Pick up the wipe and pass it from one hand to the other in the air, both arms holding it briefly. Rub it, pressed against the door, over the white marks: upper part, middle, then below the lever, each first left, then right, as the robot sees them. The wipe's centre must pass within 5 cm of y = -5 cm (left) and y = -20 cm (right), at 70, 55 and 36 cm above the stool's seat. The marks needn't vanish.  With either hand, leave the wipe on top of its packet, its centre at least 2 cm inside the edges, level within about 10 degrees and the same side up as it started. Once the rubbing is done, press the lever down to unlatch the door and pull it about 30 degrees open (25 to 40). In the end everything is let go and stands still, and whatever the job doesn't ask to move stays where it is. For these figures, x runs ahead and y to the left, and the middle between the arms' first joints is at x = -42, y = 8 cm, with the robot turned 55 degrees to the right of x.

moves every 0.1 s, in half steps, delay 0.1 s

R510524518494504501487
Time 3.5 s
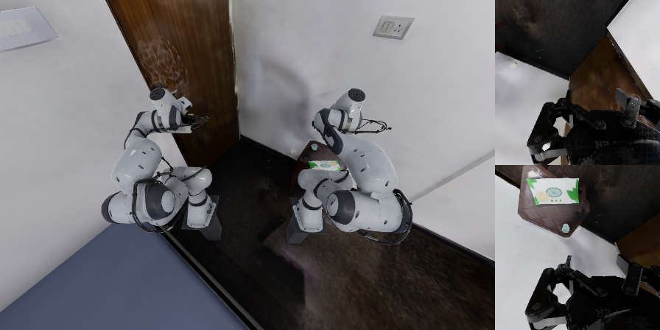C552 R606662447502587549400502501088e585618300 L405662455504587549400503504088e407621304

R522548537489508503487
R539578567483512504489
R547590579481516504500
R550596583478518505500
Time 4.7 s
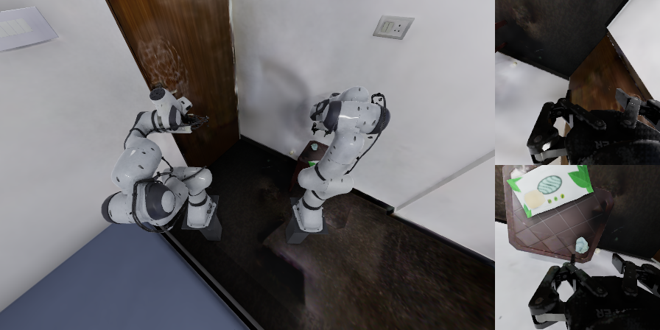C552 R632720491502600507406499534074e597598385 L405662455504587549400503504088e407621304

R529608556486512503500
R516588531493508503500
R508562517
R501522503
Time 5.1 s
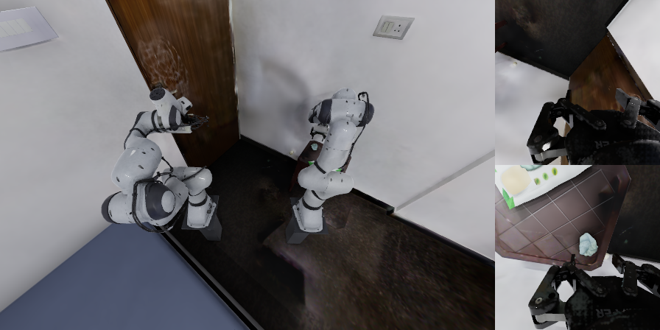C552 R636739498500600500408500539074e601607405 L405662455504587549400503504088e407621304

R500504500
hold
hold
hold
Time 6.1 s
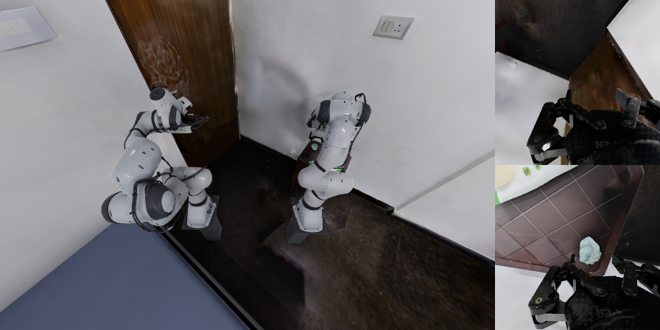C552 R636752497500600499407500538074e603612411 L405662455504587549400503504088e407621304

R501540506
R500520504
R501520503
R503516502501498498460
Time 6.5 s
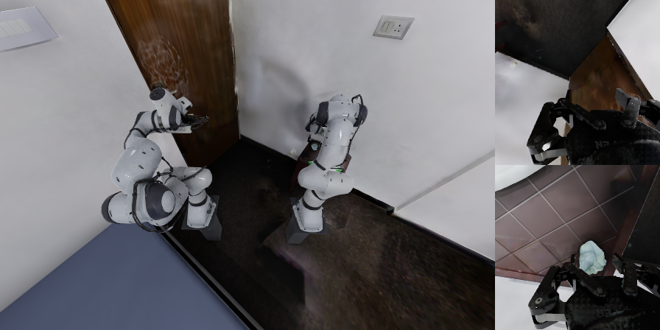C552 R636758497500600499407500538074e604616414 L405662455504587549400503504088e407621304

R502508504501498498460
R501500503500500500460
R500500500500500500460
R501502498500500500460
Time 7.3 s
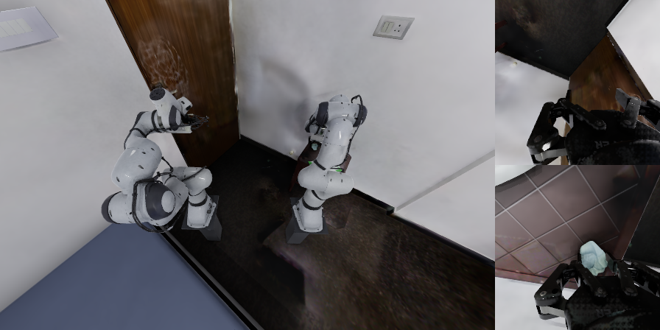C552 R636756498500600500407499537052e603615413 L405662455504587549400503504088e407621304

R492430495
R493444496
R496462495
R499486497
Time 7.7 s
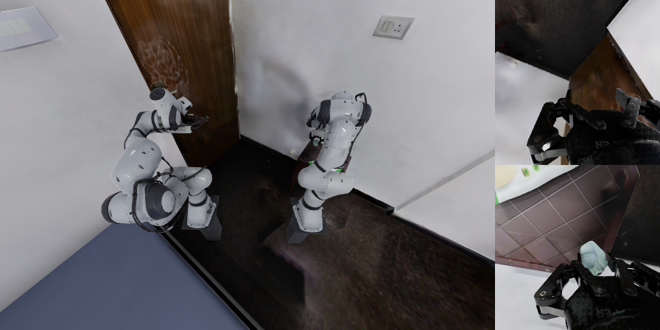C552 R634745497499600500407499537052e602610408 L405662455504587549400503504088e407621304

R499496497
hold
hold
hold
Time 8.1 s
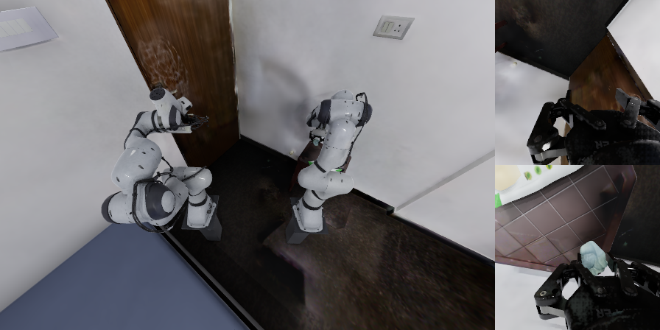C552 R634744497500600500407500537052e602609407 L405662455504587549400503504088e407621304

hold
R474490505496504507490 L513502510500500500465
R444482510492506516490 L523506519498500499465
R404470518486508529490 L545512537498502496467
R387466522482510536490 L555512548496502495477
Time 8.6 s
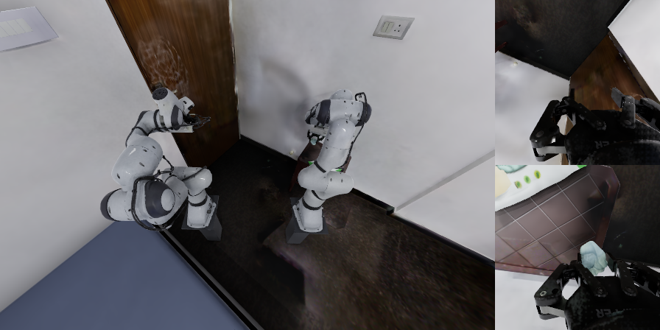C552 R623741499489599495409492541052e601610408 L409664458506588548400504504067e406617308

R379464524482512541490 L563514554496502495486
R383466526483514539490 L565514555
R383466521483512539490 L565514555498502496500
R382464523483512539490 L565514555496502495500
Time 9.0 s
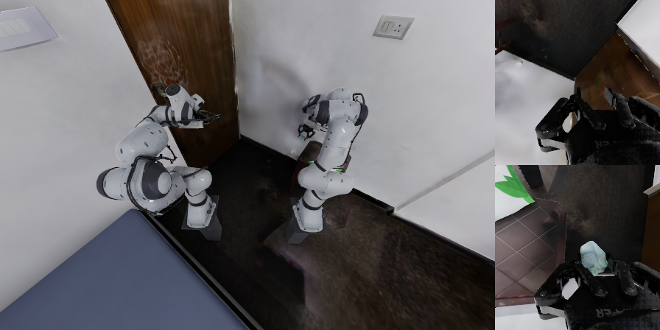C552 R597733503461591484418474552052e601613412 L423667469508588546400506506053e405607321

R380462526483512539490 L567514556496502495500
R381464525483512539490 L568514557495502497500
R379462524483512539490 L568516554495502497500
R383462526483512539490 L564514556496502495500
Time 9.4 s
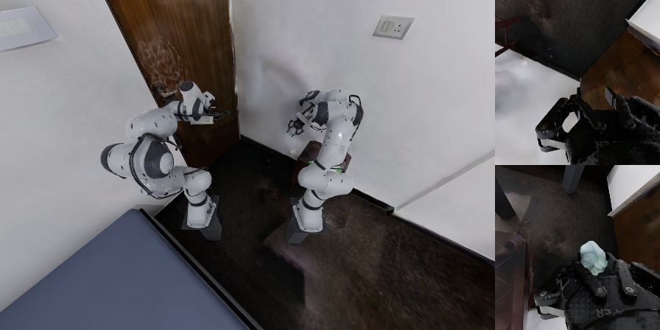C552 R572726507436574478433461563052e601618417 L436671480512590542401509507053e407598337

R383460526483512539490 L567514556496502495500
R383462526483512539490 L567516556496502495500
R381462525483514539490 L567514556496502495500
R383460526483514539490 L567514556
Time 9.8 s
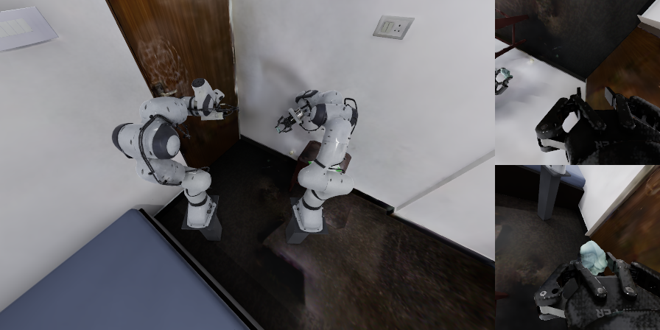C552 R546718512416550477452454574052e601625423 L450674492515590540401513508053e411593353

R383458526483512539490 L567514556496502495500
R384460524483512539490 L567516556496502495500
R384462527483514539490 L564516556496502495500
R384462527483514539490 L567514556496502495500
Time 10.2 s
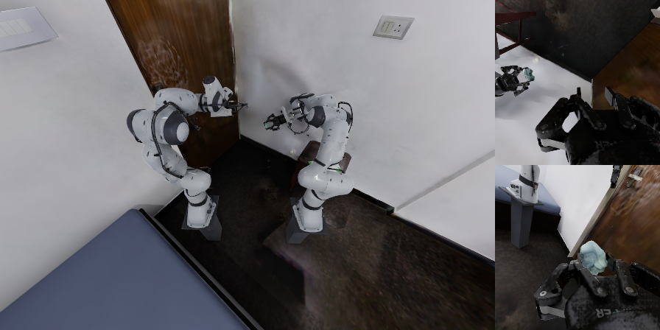C552 R521710516404521481473454584052e600633429 L463678503518591537402516509053e416592369

R383460529484514537490 L569514555496502495500
R383460529484514537490 L567514556495502497500
R386460528484514537490 L559514549495502497500
R389462527484512537490 L553510543
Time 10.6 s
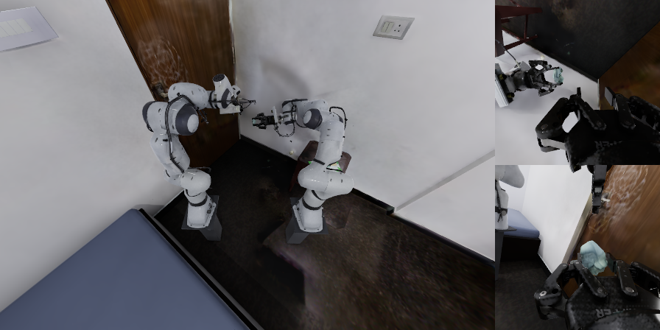C552 R496702521401492489493461592052e596641433 L477681514521592534402519511053e422594383

R420472523489510526490 L534506528498502496500
R446480518494508517490 L524504518
R483484513497504508490 L510500506
R497494508 L505500503
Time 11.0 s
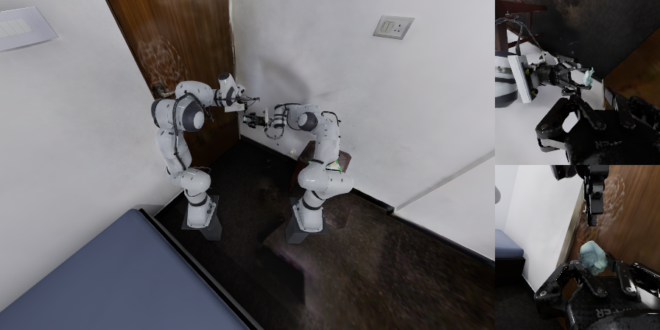C552 R483698524403478495502466594052e592648436 L482682518523591533403521511053e424596389

R504500505
R502496501
R502496501
R502496501
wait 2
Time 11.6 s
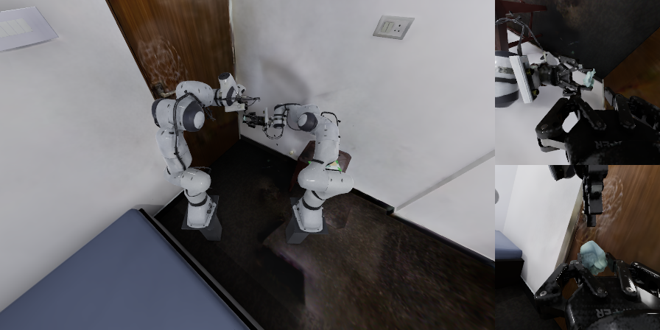C552 R483698524403478495503466594052e591648436 L483682518523591533403521511053e425596390

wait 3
L506526509
L514550518
L521574530500498500500
L522576533
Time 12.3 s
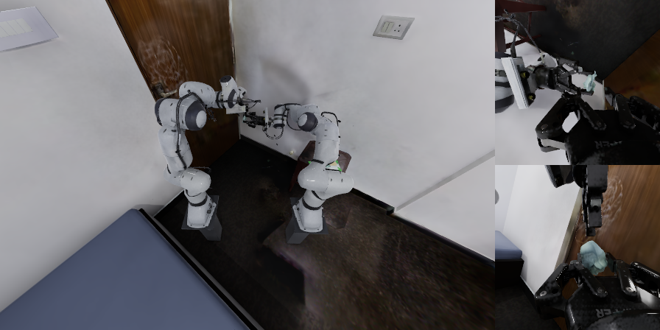C552 R483698524403478495503466594052e592648436 L485692521523592532403521511053e427598395

L516554524
L509534515
L502510504502500501460
L499502502500500500460
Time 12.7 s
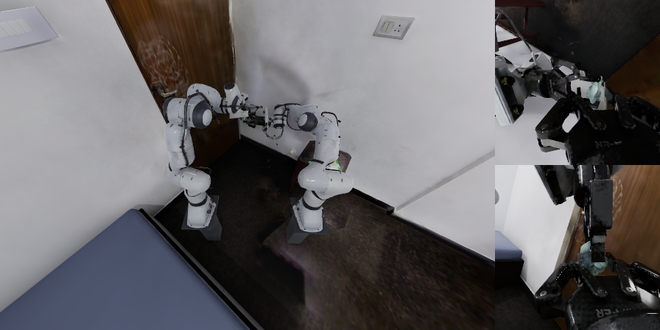C552 R483698524403478495503466594052e592648436 L488700525523592533403521510050e430602402

L499500502500500500460
L499500502500500500460
L502500501500500500469
R495500497 L503500499500500500475
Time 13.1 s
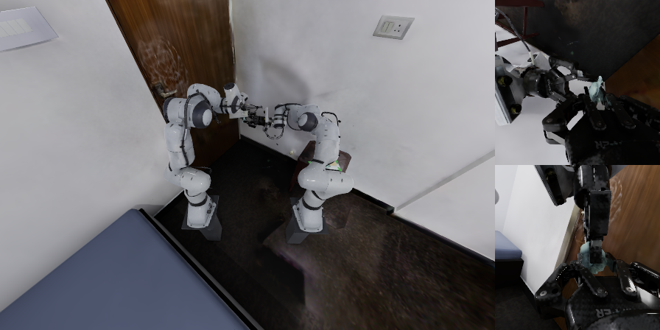C552 R484698525403478495503466594052e592648436 L487700525523592532403520510025e430602402

R494498499 L503500499500500500475
R496498500 L503500499500500500475
R496498500
R496498500
R497498498
R497498498
R497498498
R497498498 L504500500
R497498498
R497498498 L504500500
R497498498 L504500500
R497498498
R497498498
R497500498500500500523
R498500499500500500523
R498500499500500500523 L485476493502500501490
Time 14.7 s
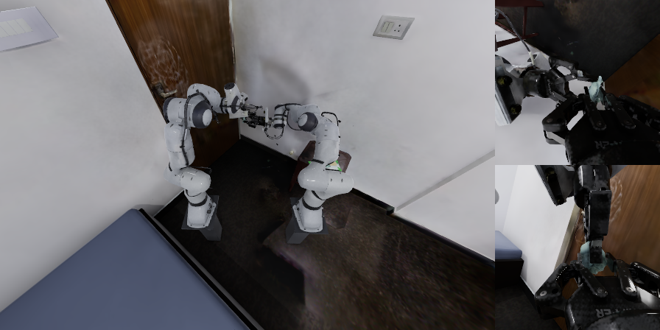C552 R483698524403477495503466594059e592648436 L488700525523592532403520510025e429601400

R503502502500502500516 L461452487503498502490
R508502505500502500507 L420424481510484511490
R504500500 L403416477516474519490
L404422485525464528490
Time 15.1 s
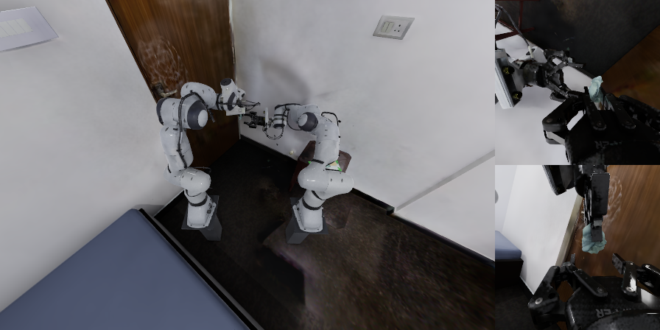C552 R484698525403477495503466594075e592648436 L475686523513590541401514502025e425597392

L406430491527460529490
L405432497529458530490
L403428496529458530490
L404426495529458530490
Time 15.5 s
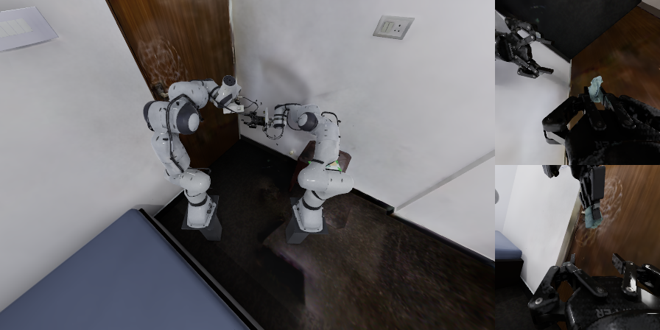C552 R484698524403478495503466594075e592648436 L456670522481579558404496473025e420594381

L407428494529460530490
L407428494529460530490
L406426496529460530490
L407426494527458529490
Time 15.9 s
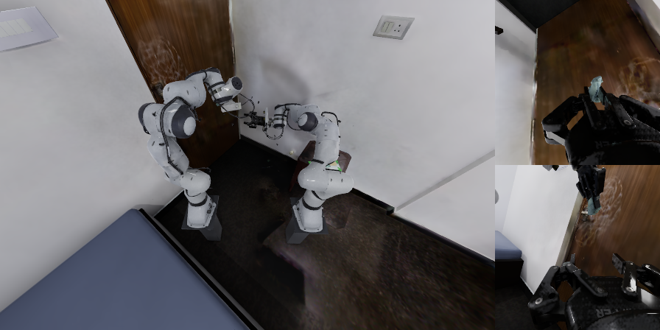C552 R484698524403478495503466594075e592648436 L438655521448559562418486444025e419593376

L409424495528458527490
L411428496528460527490
L411430496529460530490
L409428495527460529490
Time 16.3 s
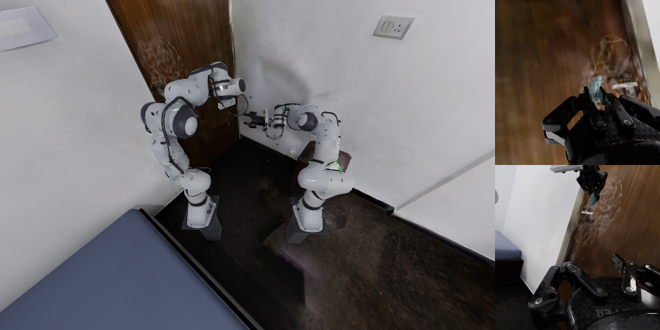C552 R484698524403478495503466594075e592648436 L419639520421534552442487420025e421593379

L411426496527460529490
L413426495527460529490
L416428495527460529490
L438448497519470519490
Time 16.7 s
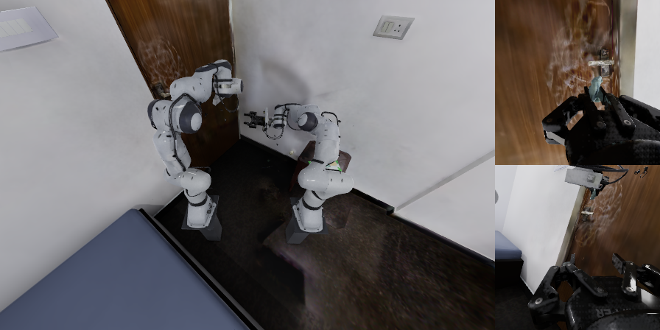C552 R484698524403478495503466594075e592648436 L401624518405507530470496405025e423595387

L453464499513480513490
L477480495506490506490
L490494496
hold
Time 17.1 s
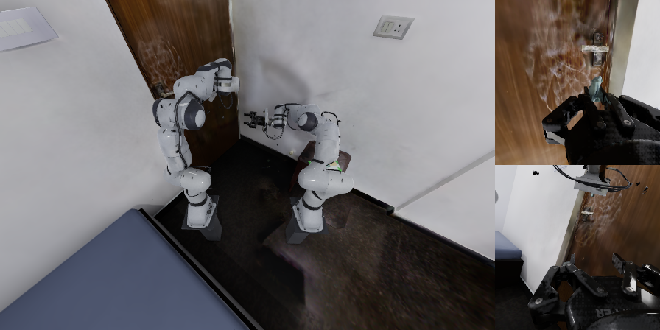C552 R484698524403478495503466594075e592648436 L396619519402500522478500402025e424597392

L495498497
L493500496
L493500496
L497500498
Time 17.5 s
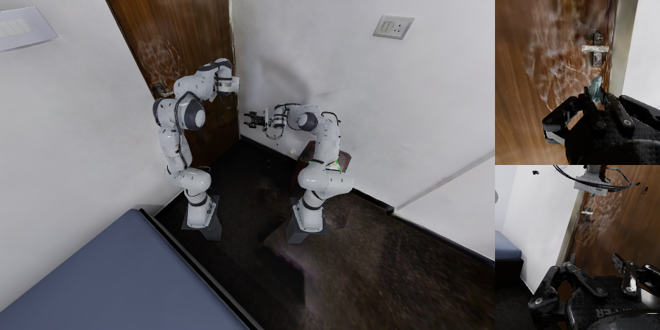C552 R484698524403478495503466594075e592648436 L395619518402500521479500402025e424597392

hold
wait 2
L475478494
L451458491
L418428489
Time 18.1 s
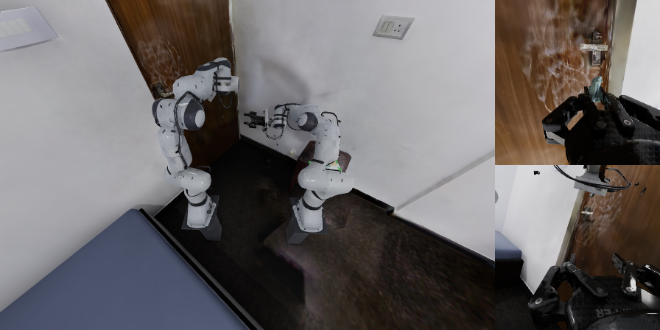C552 R484698524403478495503466594075e592648436 L390615517402500520480500402025e423596390

L406418488
L401414485
L404416487
L403416489
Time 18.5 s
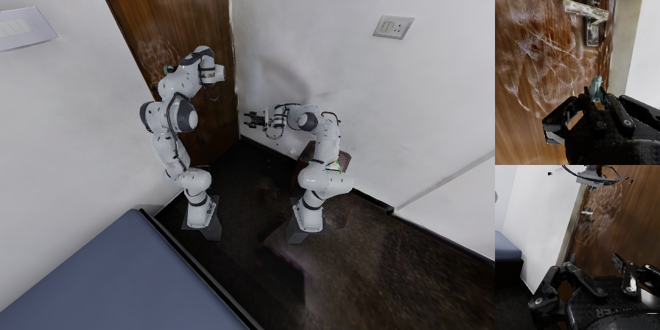C552 R484698524403478495503466594075e592648436 L370597513402500520480500402025e417594382

L403414489
L423434502
L444454514
L474484526
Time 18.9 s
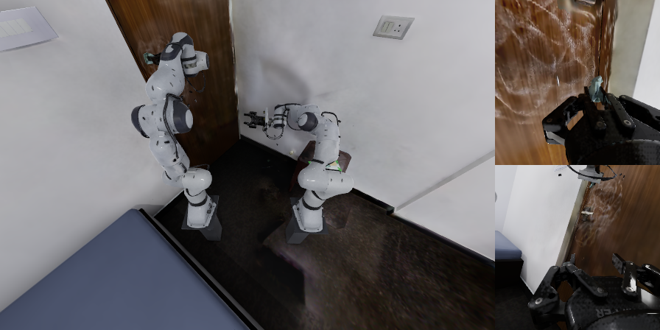C552 R484698524403478495503466594075e592648436 L353583513402500521479500402025e414593379

L485496528
L493500526
L491498525
L511498542
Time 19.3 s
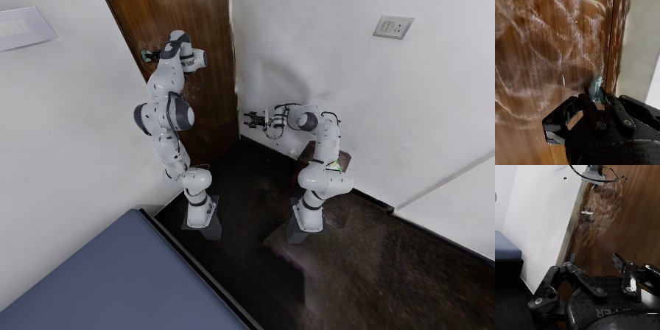C552 R484698524403478495503466594075e592648436 L351582517402500520480500402025e415595385

L531500564
L550500590
L552502594
L554500595
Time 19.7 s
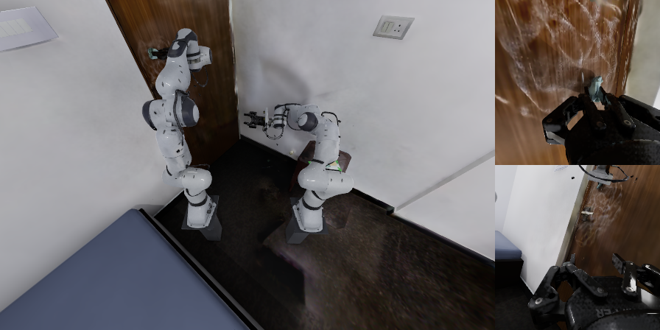C552 R484698524403478495503466594075e592648436 L360582529402500519481500402025e418599397

L552498594
L550498590
L548500589
L533502561
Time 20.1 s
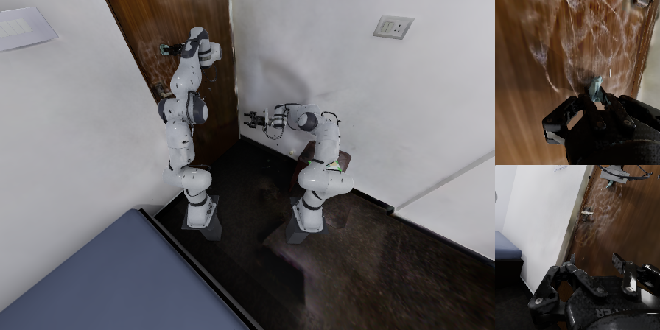C552 R484698524403478495503466594075e592648436 L372582544402500519481500402025e422607412

L518504532
L505522477
L506542440
L481570410
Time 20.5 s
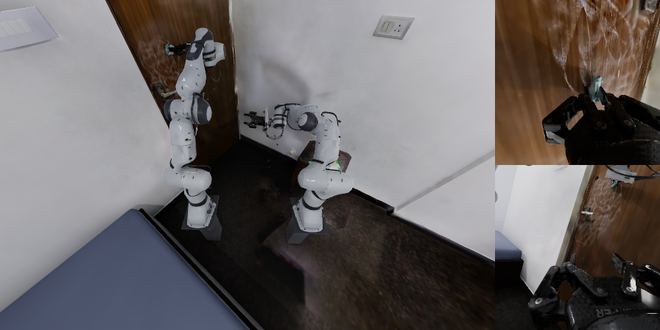C552 R484698524403478495503466594075e592648436 L375587542402501521479500402025e423608412

L451578408
L427588417
L431584422
L443578422
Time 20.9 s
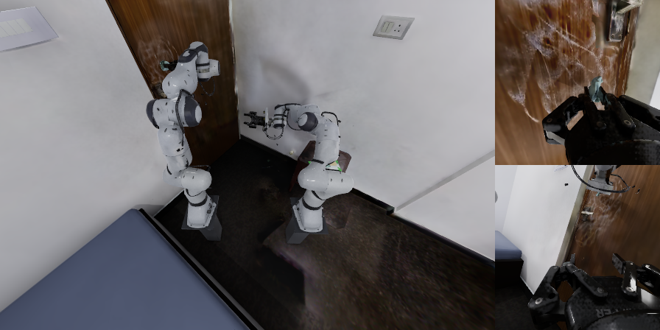C552 R484698524403478495503466594075e592648436 L363604524402501520480500402025e418597392

L443574425
L454550464
L468524502
L486504527
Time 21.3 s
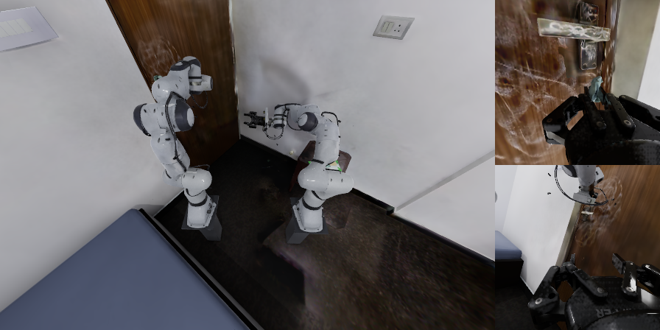C552 R484698524403478495503466594075e592648436 L353615515402501521479500402025e415594383

L490502527
L495500530
L499496532
L523500554
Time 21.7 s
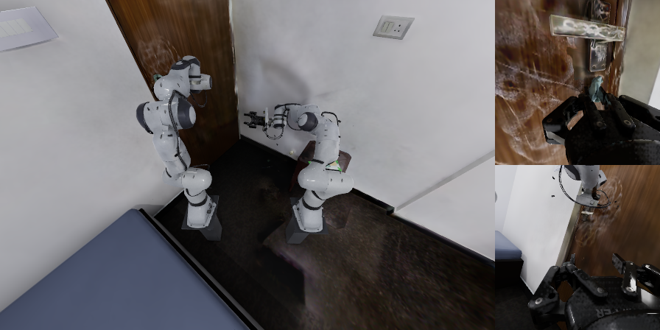C552 R484698524403478495503466594075e592648436 L352615519402500519481500402025e416596389

L545500582
L559500603
L554500595
L552498591
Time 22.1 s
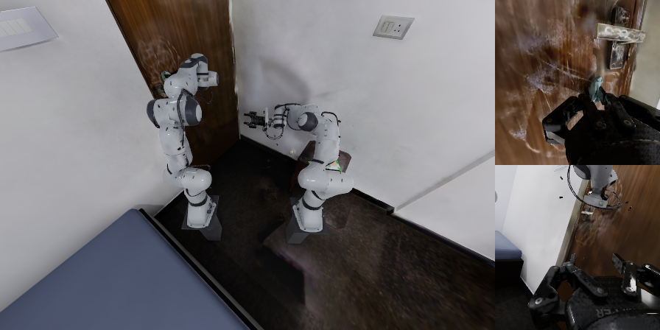C552 R484698524403478495503466594075e592648436 L363615533402500519481500402025e420601401

L552498594
L542498580
L533500568
L514498542
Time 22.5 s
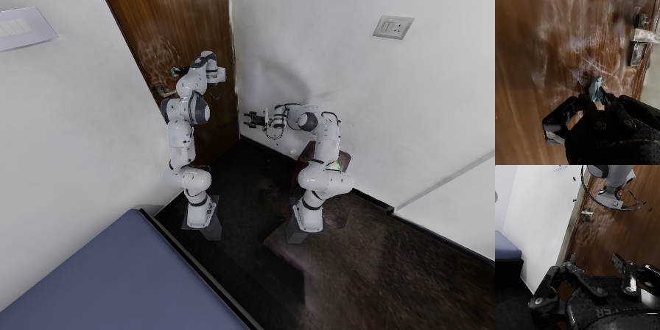C552 R484698524403478495503466594075e592648436 L373615546402500519481500402025e424608413

L500498526
L493500515
L493500515
L493500515
L493500515
L493500515
L493500515
L493500515
L493500515
L493500515
L493500515
L493500515
L509518496
L525534478
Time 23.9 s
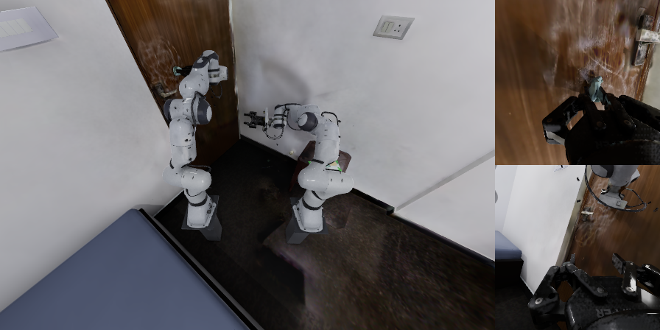C552 R484698524403478495503466594075e592648436 L375616548402500520480500402025e425609414

L543564442
L554576418
L528594416
L498602423
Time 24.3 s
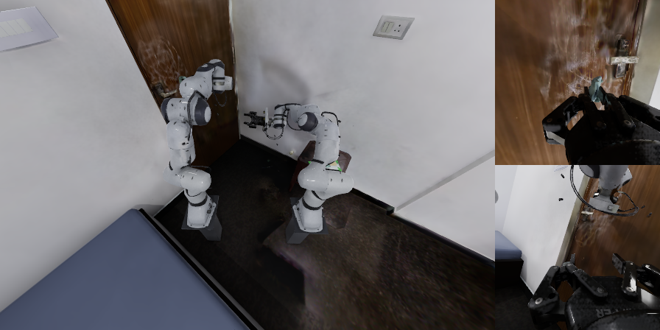C552 R484698524403478495503466594075e592648436 L384632534402500521479500402025e425604407

L461606433
L451604439
L432594446
L423586450
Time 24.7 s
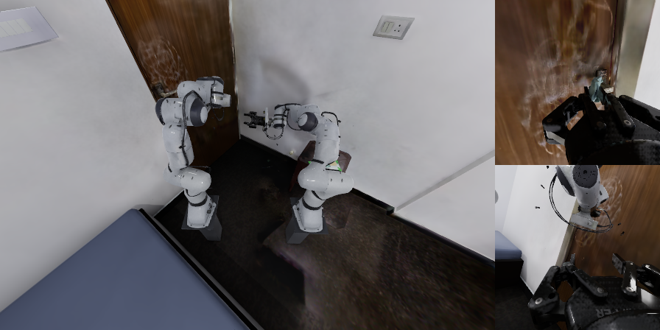C552 R484698524403478495503466594075e592648436 L374654520402500520480499402025e423600401

L408568455
L401558459
L420536485
L447522509
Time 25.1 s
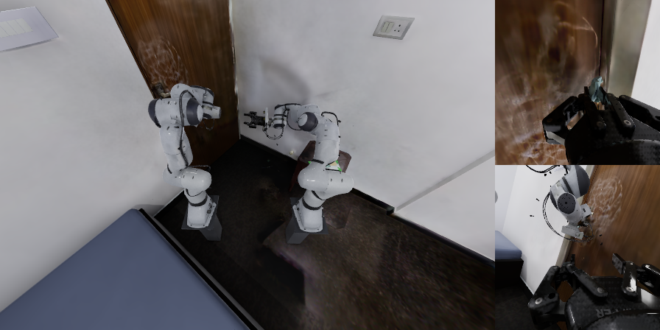C552 R484698524403478495503466594075e592648436 L354667512402500520480500402025e419599400

L481506526
L489504526
L491500525
L490498527
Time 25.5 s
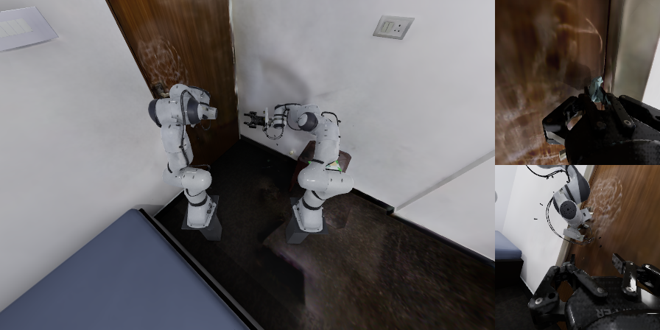C552 R484698524403478495503466594075e592648436 L351667516402500521479500402025e418601403

L512502545
L536502563
L554502588
L554500588
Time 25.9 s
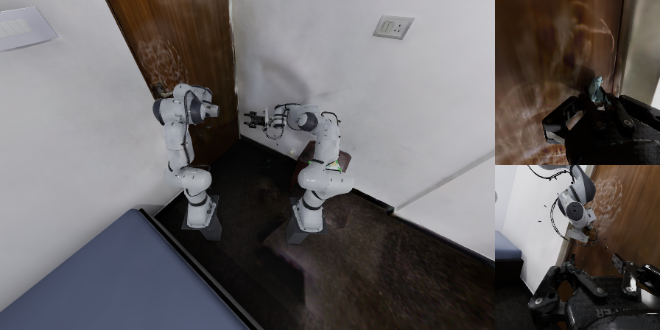C552 R484698524403478495503466594075e592648436 L358668526402500521479500402025e421605409

L550498583
L550498586
L550498586
L548500582
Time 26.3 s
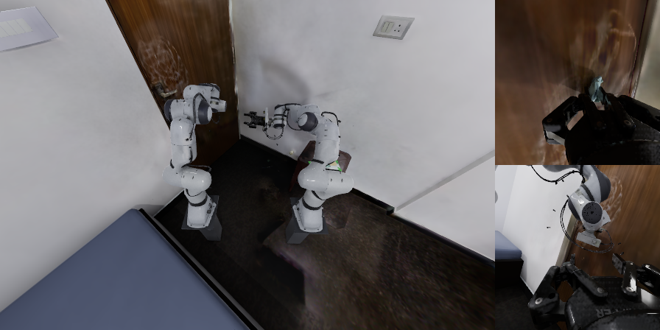C552 R484698524403478495503466594075e592648436 L369668541402500520480500402025e425613420

L535498557
L522498533
L542494498498504499490
L572492479
